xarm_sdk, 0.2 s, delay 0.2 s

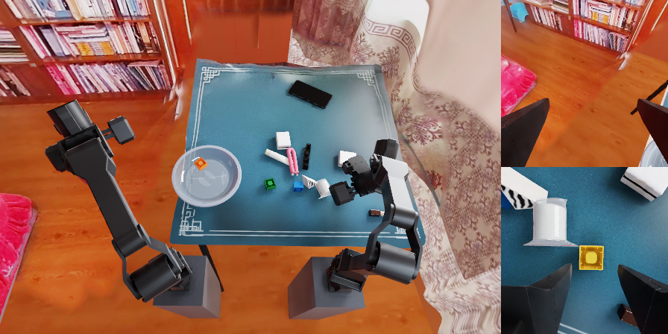R 259 -290 69, 25 9 -96, 36 -93 0, 47. L 294 435 284, 62 43 -65, 56 -83 -2, 86. Camera -146 33 920, 50 0 -87, 1 -100 1
right.set_servo_cartesian([259.0, -289.7, 68.8, 179.7, -15.7, 20.9])
right.set_gripper_position(465)
left.set_servo_cartesian([294.2, 434.6, 283.6, -178.1, -49.5, 32.4])
left.set_gripper_position(850)

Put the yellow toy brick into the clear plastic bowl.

right.set_servo_cartesian([259.7, -290.3, 61.8, 179.2, -15.5, 21.0])
right.set_gripper_position(463)
left.set_servo_cartesian([294.2, 434.4, 283.4, -178.1, -49.6, 32.3])
